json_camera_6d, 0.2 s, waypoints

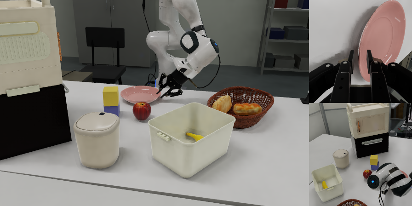R 30 -43 1322, -66 60 45, -70 -70 -10, 24. Camera 542, 0 -91 -41
{"arm": {"position": [0.030, -0.043, 1.322], "rotation": [-0.259, 0.382, -0.887, -0.704, -0.704, -0.097], "gripper": 0.024}}

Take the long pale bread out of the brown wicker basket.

{"arm": {"position": [0.072, -0.070, 1.293], "rotation": [-0.317, 0.372, -0.872, -0.761, -0.648, 0.001], "gripper": 0.034}}
